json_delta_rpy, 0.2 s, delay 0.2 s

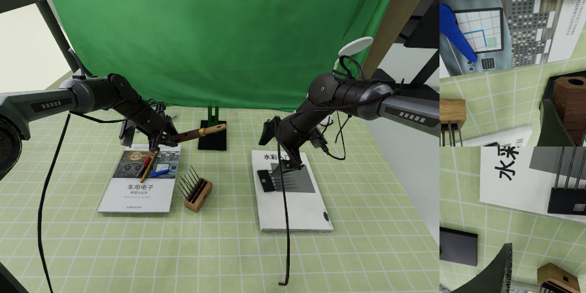R 356 -111 104, 2 34 -94, -98 -19 -9, 99. L 421 168 94, 23 -43 -87, 97 4 24, 28. Camera 13 38 515, 67 -2 -74, 1 -100 4

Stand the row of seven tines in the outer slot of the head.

{"right": {"position": {"x": -2.2, "y": -3.4, "z": -1.3}, "rotation": {"roll": -0.6, "pitch": 0.4, "yaw": 0.2}, "grip": 1.00}, "left": {"grip": 0.00}}
